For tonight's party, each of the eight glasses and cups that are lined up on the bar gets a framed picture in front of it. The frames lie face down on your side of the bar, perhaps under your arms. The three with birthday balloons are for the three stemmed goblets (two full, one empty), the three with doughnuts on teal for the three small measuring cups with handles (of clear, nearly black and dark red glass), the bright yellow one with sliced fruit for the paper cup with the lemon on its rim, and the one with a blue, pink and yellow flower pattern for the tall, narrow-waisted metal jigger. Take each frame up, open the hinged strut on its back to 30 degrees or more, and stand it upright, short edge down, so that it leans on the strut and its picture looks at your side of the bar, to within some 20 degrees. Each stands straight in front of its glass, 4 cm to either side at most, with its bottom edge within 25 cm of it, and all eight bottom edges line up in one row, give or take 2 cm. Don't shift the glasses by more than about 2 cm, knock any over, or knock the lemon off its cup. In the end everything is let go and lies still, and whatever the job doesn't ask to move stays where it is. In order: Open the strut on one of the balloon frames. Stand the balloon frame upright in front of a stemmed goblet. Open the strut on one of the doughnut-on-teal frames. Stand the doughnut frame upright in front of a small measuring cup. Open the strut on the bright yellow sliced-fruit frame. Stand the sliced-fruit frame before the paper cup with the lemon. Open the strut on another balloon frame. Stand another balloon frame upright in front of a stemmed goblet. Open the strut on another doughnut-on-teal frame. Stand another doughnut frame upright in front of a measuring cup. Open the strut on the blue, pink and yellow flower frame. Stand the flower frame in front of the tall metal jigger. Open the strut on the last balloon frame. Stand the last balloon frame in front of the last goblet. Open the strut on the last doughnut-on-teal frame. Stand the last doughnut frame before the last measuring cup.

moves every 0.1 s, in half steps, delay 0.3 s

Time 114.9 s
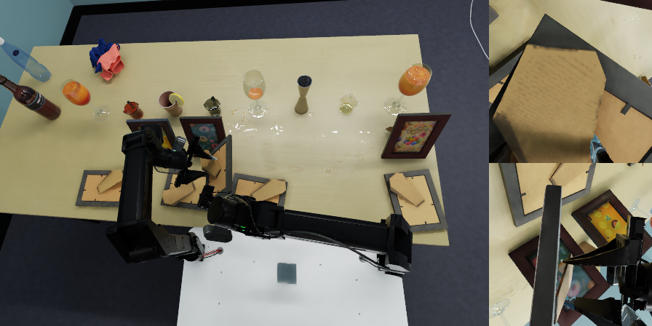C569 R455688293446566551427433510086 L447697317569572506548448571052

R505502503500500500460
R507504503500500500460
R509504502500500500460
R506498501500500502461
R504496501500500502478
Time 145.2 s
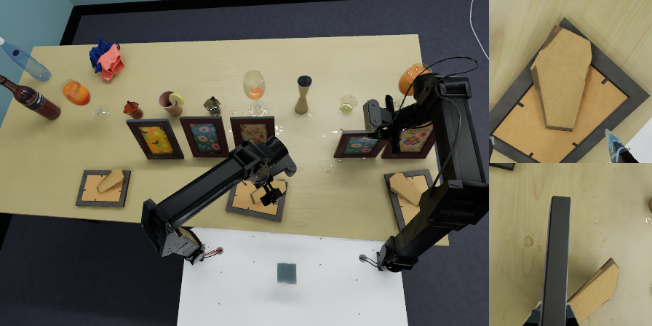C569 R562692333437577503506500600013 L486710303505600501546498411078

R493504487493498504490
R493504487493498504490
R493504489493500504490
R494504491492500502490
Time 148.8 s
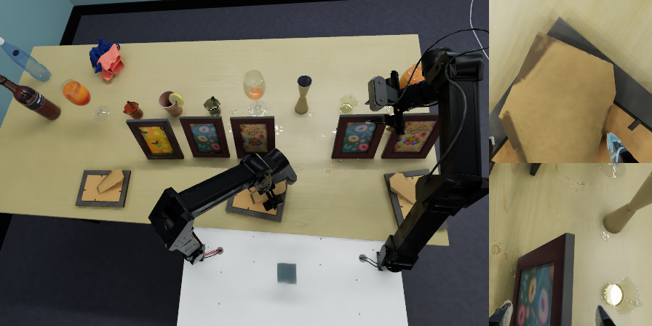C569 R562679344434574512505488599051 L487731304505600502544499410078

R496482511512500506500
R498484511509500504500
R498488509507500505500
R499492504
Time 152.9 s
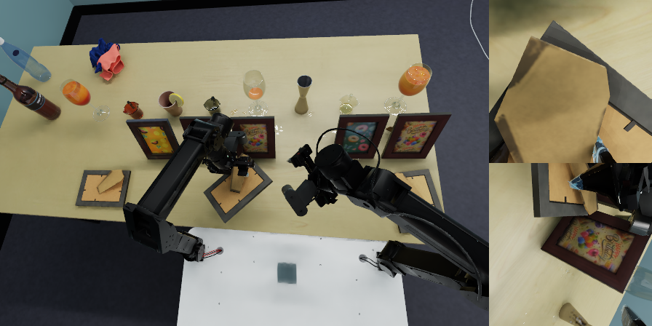C569 R509679301444573538454434559085 L467707313529595485593469483055

R446494469531496499500 L482474512486460485490
R445494467531496499500 L484474510487460487490
R443494468531496501500 L488476509487460487490
R444494470531496501500 L491476506489458486490
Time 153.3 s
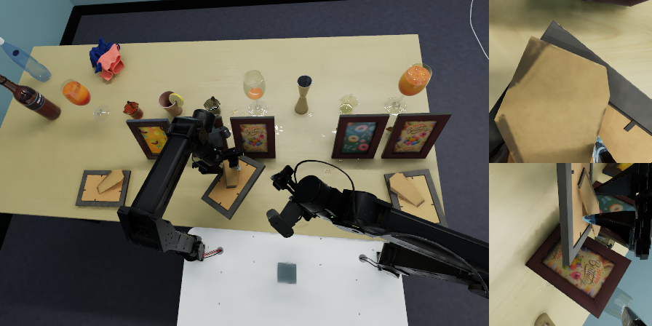C569 R499679292442568545447427543085 L461704315538592487592463511055

R444494470531496501500 L491474506489458486490
R441498475531496501500 L496476501489458486490
R439504477529496502500 L497478497489458486490
R437510486529496502500 L501476494489458486490
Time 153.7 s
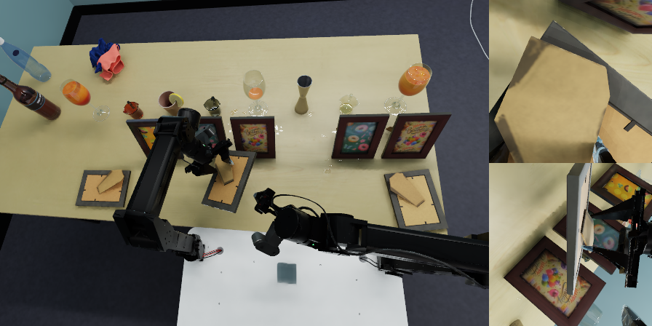C569 R488681283441562551442423526085 L456702317545589490584462538055

R435512492527496500500 L503476493491458486490
R437514510525498501500 L505478493491458486490
R441512522521500503500 L503478493491458486490
R462496521516502507500 L506482499495472487490
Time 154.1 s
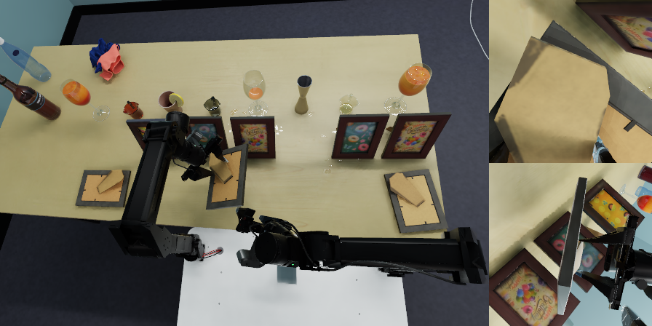C569 R476686278439556556438422509085 L454699316550586495569463562055

R475488532510504508500 L509486502500488490490
R481488543506506509500 L512490506502496491490
R482492539504506507500 L512490506503498493490
R484494530503504505500 L511490504505500493490
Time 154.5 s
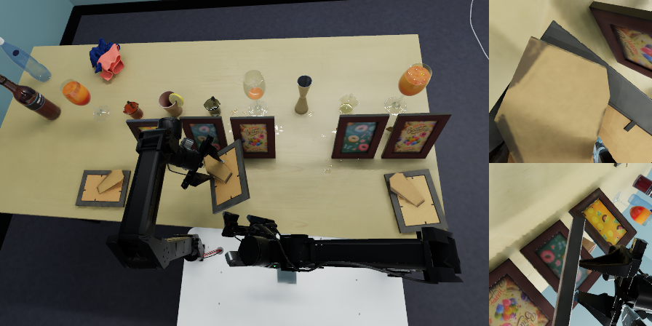C569 R467691279438552559435424500085 L452697314553585501553465577055

R485490524504502507500 L511490504505500493490
R487490525504504507500 L509492502503500495490
R488488521504504507500 L504494501
R490488519504504507500 L502496502
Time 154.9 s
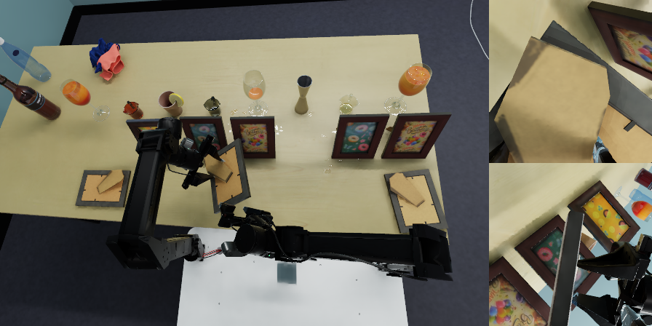C569 R465693285439552560435424500085 L453697314554584502552464578055

R490488519502502508500
R490488521501504506500
R490488519503504505500
R493488514503504505500
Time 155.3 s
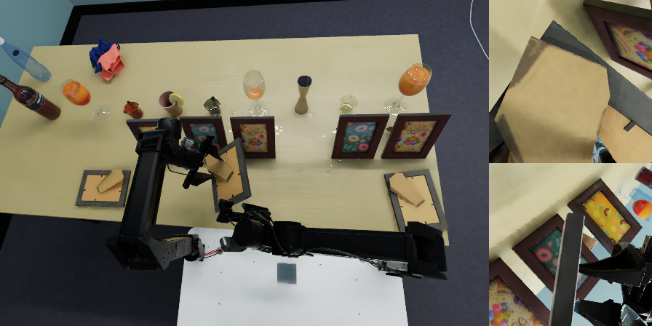C569 R463694288439552560436423500085 L454696315555583503551463578055

R496488509503504505500
R495484507504504507500
R495484507504504507500
R497484507504504507500
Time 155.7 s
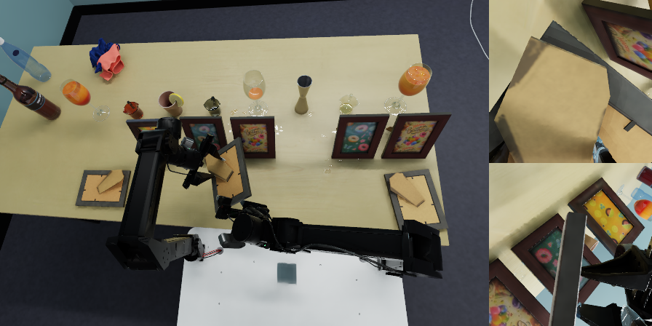C569 R463695290439552560436424501085 L454696315556583503551463578055

R497486507503504505500
R499488506503504503500
R501492504
R500496502
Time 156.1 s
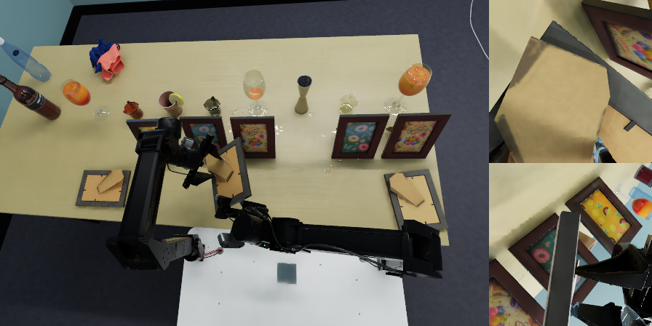C569 R462694290438551560437423500085 L454696315556583503551463578055

hold
hold
R502498500500500500460
R503496497500500500460
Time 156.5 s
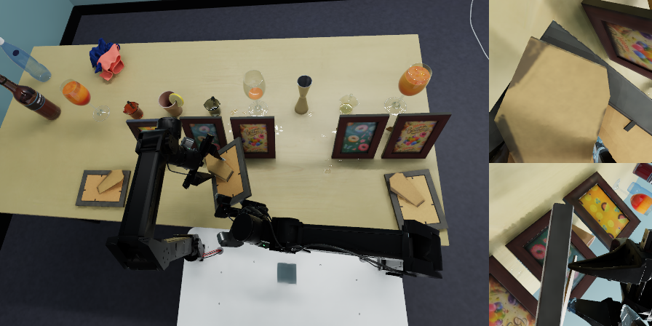C569 R462693291438550561438422500085 L454696315556583503551463578055

R503498497500500500460
R505498497500500500460
R504498499500500500462
R504500499500500500478
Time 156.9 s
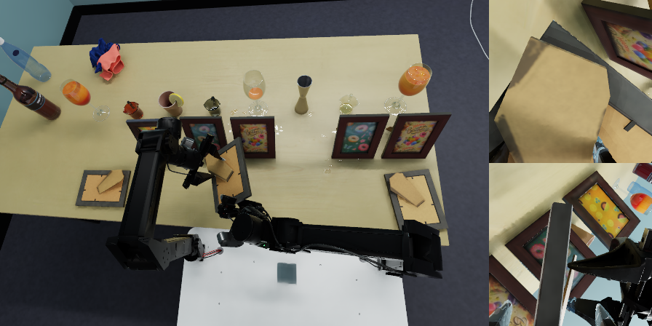C569 R462693291438549561438422500045 L454696315556583503551463578055

R502500500500498500488
R502500500500498500488
R502500498500498500488 L496498499509494510490
R500500498 L491492498515488519490
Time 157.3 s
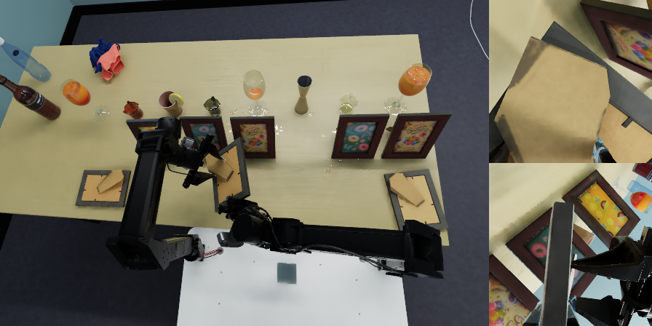C569 R462692291439549562438422501013 L454696315556583503551463578055

L487490499518484527490
L487492497518484527490
L487492497518482527490
L489492496518482527490
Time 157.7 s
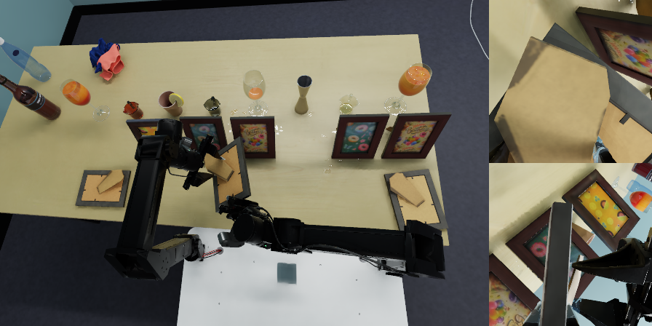C569 R463692291438549562438421501013 L453694315549586512550460577055

L489492496518484527490
L491492496518484525490
L492498500512490518490
L494496499512490518490
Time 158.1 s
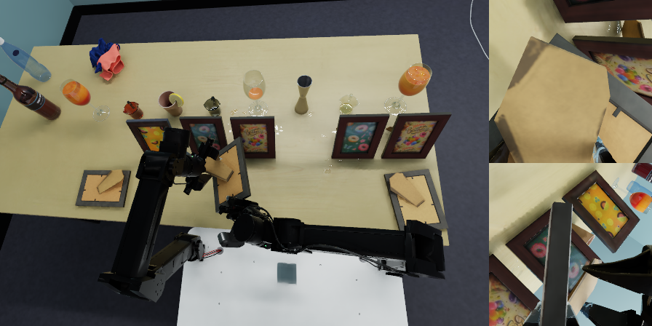C569 R463692291438549561438421501013 L452691314533590529549458577055

L493494497515488521490
L494496499512490518490
L494502501507494511490
L495504503501498506490
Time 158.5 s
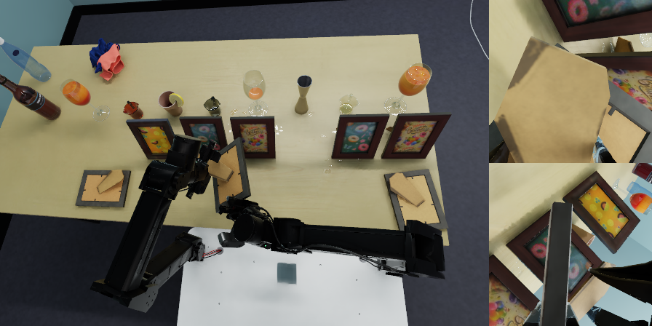C569 R463693291438549561438422501013 L451689313521590538548456576055

L495504503
L495504503
L497504503
L497504503
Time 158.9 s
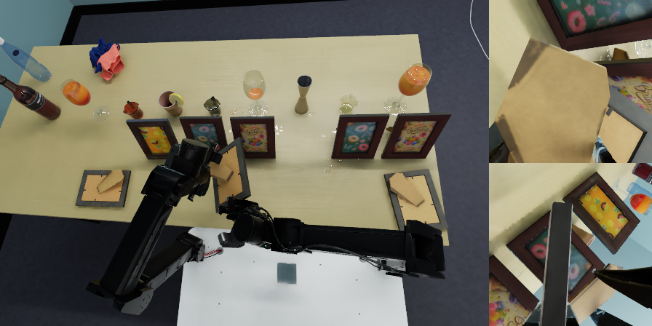C569 R463693291438550561438422500013 L451688313514589543548455576055

L497504503
L497502503
L497502503
L497502503
L496502501
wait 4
L498500500500500502523
L498500500500500502523
L500498500500500500519
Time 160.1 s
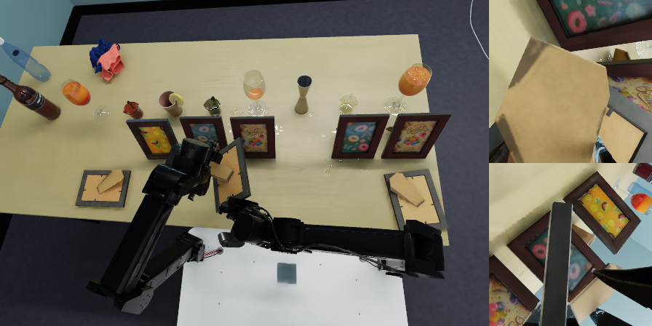C569 R463693291438550561438422501013 L451689313514589543548456576055

R505502505 L504496499
R505502505 L504496499
R505502505 L504498499
R505502503 L504498501
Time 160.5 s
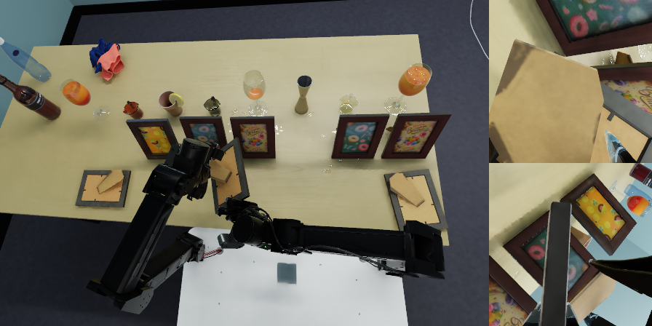C569 R462692290437549561438422499013 L450689313512589543549457576077

L500476490
L497454478
L488444474
L478446476497502505500
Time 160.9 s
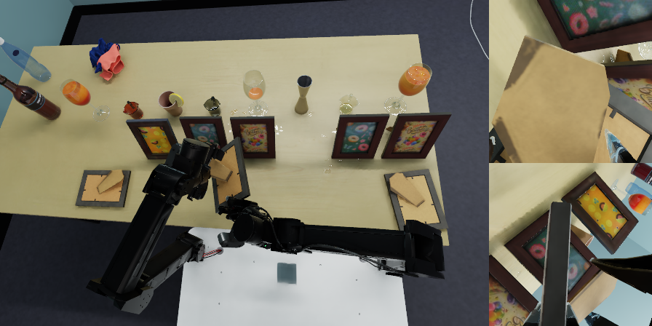C569 R463692291438549561438422500013 L450688313513589543549457576077

R522498505486508503490 L462456494494512510500
R543494511473516506490 L449468512493520514500
R554492512465518508490 L445480521491528516500
R556494512461520509490 L444484525491532516500
